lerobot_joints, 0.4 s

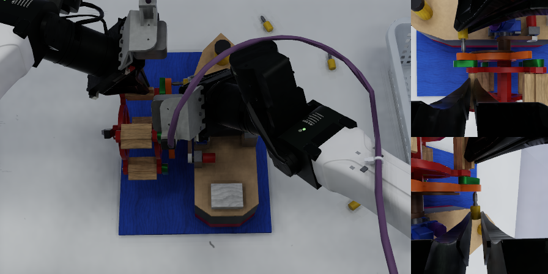R joints 39 97 65 1 -18 -66, 368 23 154, 43 75 -50, 70 7 71, 12. L joints -16 106 92 -56 46 63, 362 95 163, 3 -77 -64, -100 -4 0, 5. Camera 4 4 860, 37 0 -93, 2 -100 1
{"right_j1.pos": 39.2, "right_j2.pos": 96.8, "right_j3.pos": 64.6, "right_j4.pos": 0.7, "right_j5.pos": -17.9, "right_j6.pos": -65.7, "right_grip.pos": 15, "left_j1.pos": -16.0, "left_j2.pos": 106.3, "left_j3.pos": 92.2, "left_j4.pos": -55.5, "left_j5.pos": 46.5, "left_j6.pos": 63.1, "left_grip.pos": 6}

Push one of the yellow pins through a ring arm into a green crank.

{"right_j1.pos": 39.0, "right_j2.pos": 96.9, "right_j3.pos": 64.7, "right_j4.pos": 0.5, "right_j5.pos": -17.7, "right_j6.pos": -65.5, "right_grip.pos": 0, "left_j1.pos": -16.7, "left_j2.pos": 104.6, "left_j3.pos": 92.1, "left_j4.pos": -56.5, "left_j5.pos": 45.7, "left_j6.pos": 61.8, "left_grip.pos": 0}
